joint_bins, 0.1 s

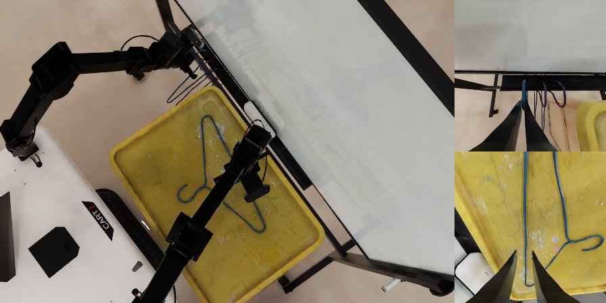R joints 16 140 124 -74 1 119, 450 -165 7, -3 -1 -100, -98 20 2, 24. L joints -9 135 90 -1 -3 -4, 580 220 -24, 69 -4 -73, -6 -100 0, 5. Camera 279 -311 1304, 13 16 -98, 77 -64 0

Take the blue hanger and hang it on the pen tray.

128 128 128 128 128 128 70 128 128 128 128 128 128 0
